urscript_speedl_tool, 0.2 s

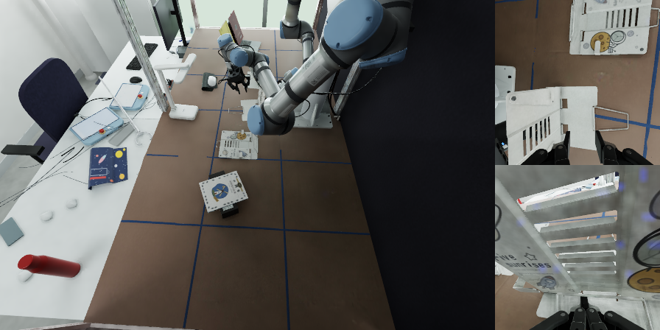R 99 990 1104, -69 64 -34, -22 27 94, 0. L -32 824 1077, 25 97 1, -97 25 -4, 41. Camera 1008, 0 84 55, 100 0 0

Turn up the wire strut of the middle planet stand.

speedl(in_tool([0.000, 0.000, 0.000, 0.00, 0.00, 0.00]), a=5) # right
rq_move(255) # right
speedl(in_tool([-0.075, 0.202, 0.141, -0.40, -0.01, 0.01]), a=5) # left
rq_move(139) # left
